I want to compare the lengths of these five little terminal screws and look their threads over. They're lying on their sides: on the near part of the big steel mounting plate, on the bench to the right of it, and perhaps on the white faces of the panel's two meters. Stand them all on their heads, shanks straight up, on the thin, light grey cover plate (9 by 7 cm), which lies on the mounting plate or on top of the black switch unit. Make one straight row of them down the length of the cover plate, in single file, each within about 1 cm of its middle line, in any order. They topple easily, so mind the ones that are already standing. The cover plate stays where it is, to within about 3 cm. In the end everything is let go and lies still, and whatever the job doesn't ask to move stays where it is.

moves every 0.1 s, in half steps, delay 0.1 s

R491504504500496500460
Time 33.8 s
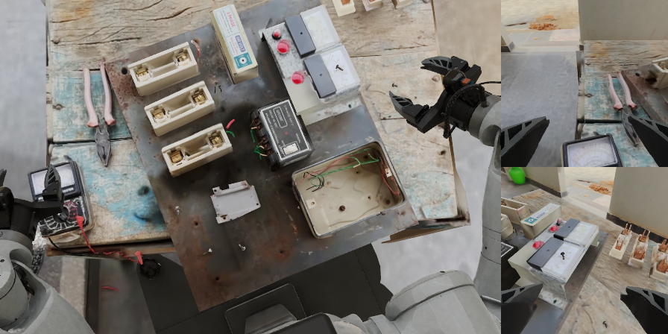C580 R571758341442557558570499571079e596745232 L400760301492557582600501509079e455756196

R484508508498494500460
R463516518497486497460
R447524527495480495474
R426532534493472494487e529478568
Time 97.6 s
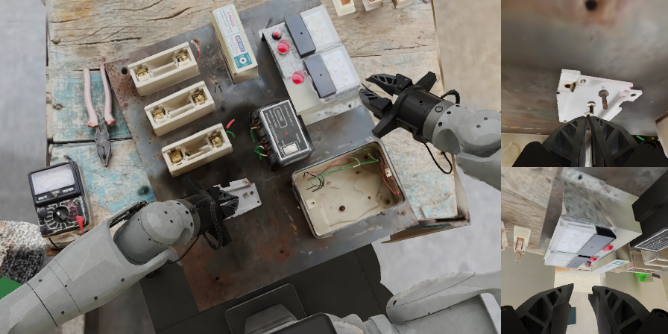C580 R550757340440557556429496429020e620658265 L493793291553579532447501585002e403711223

L500502500500500500514
L500502500500500500509
hold
hold
hold
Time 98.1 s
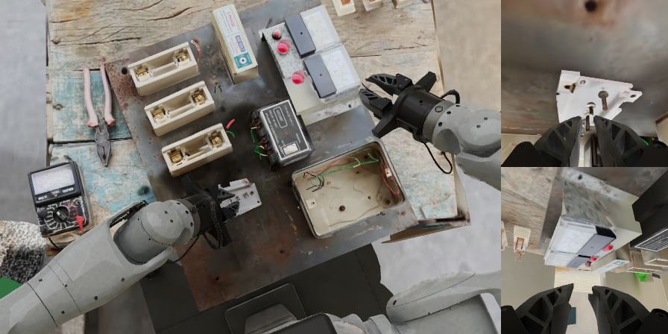C580 R550757340440557556429496429020e620658265 L493793291553579532447501585011e402710222

hold
L498496500
L497492497
L495482497
L493476496
L492468498
L490466498
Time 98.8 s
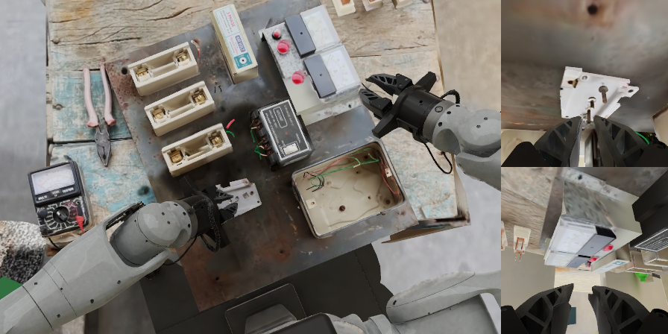C580 R550757340440557556429496429020e620658265 L492789290552579532447501584011e401709221

L488466497
L486468497502500499500
L462460495509500488500
L440452492513500478500
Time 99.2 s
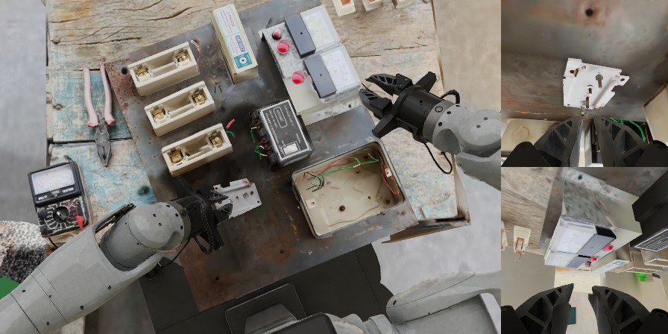C580 R550757340440557556429496429020e620658265 L489782289557575534448501585011e398704214

L422454492513498480500
L424454490513498478500
L444468495511498486500
L459484499508498494500
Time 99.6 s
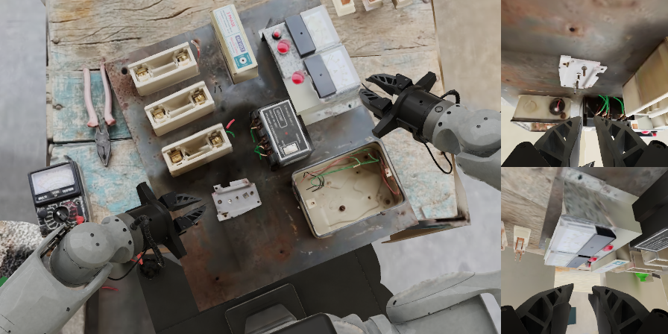C580 R550757340440557556429496429020e620658265 L474774287566563541447501585011e395698200

L486488499
L489498502
hold
hold
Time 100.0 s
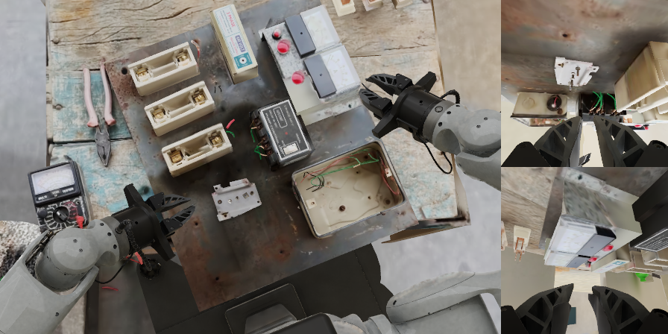C580 R550757340440557556429496429020e620658265 L473772287567561541447501585011e395697197

hold
hold
hold
hold
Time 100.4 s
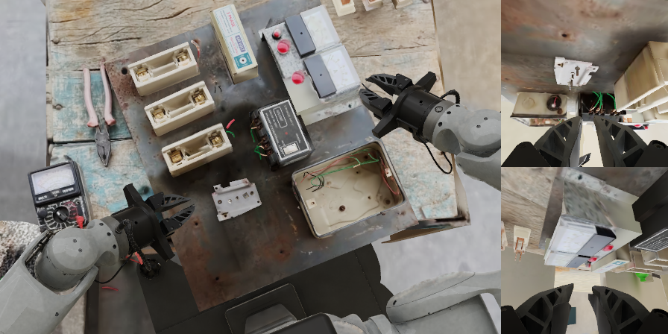C580 R550757340440557556429496429020e620658265 L473772287567561541447501585011e395697197

hold
hold
hold
hold
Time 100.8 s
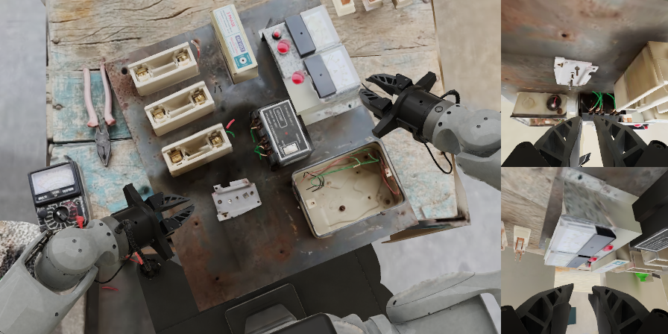C580 R550757340440557556429496429020e620658265 L473772287567561541447501585011e395697197

hold
hold
hold
hold
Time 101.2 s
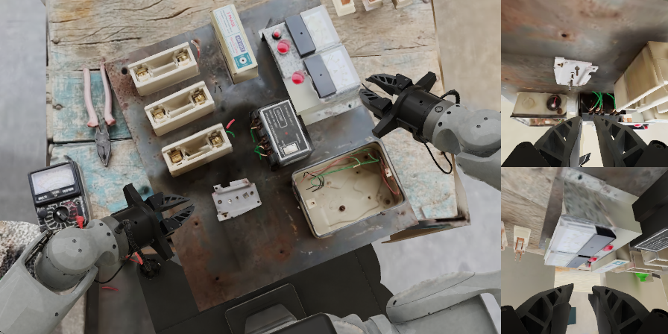C580 R550757340440557556429496429020e620658265 L473772287567561541447501585011e395697197

done
